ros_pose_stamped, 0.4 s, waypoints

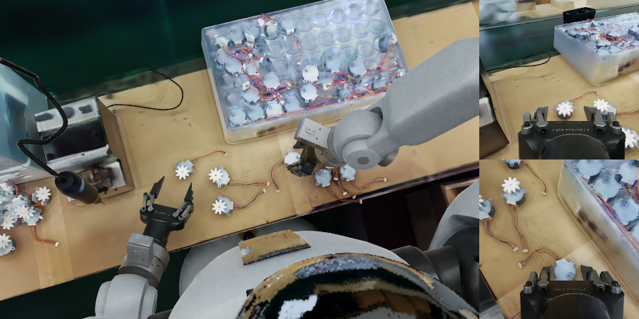R 263 -136 17, 17 26 -95, 82 -57 0, 49. L 265 132 69, 73 -38 -57, -46 -89 0, 61. Camera 97 34 1014, 19 -5 -98, -25 -97 0
right_pose: {position: {x: 0.2633, y: -0.1358, z: 0.0172}, orientation: {x: -0.874, y: -0.459, z: -0.137, w: 0.074}}
right_gripper: {position: 0.0488}
left_pose: {position: {x: 0.2650, y: 0.1324, z: 0.0688}, orientation: {x: 0.861, y: -0.208, z: 0.451, w: 0.111}}
left_gripper: {position: 0.0614}

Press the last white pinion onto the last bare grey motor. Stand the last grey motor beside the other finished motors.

right_pose: {position: {x: 0.2651, y: -0.1375, z: 0.0245}, orientation: {x: -0.875, y: -0.459, z: -0.137, w: 0.073}}
right_gripper: {position: 0.0495}
left_pose: {position: {x: 0.2653, y: 0.1322, z: 0.0689}, orientation: {x: 0.861, y: -0.208, z: 0.451, w: 0.111}}
left_gripper: {position: 0.0621}
